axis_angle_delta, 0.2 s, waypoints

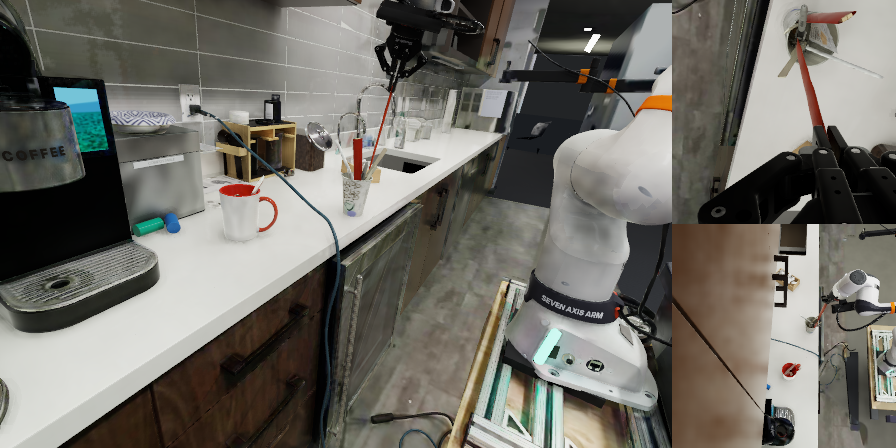R 461 -189 557, 22 -19 -96, 94 29 15, 6. Camera 91 629 554, 47 -78 -40, -83 -55 9

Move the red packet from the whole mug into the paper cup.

position: 0.1 0.0 -1.8; rotation: -0.70 0.28 0.65 0.2; gripper: 0.0
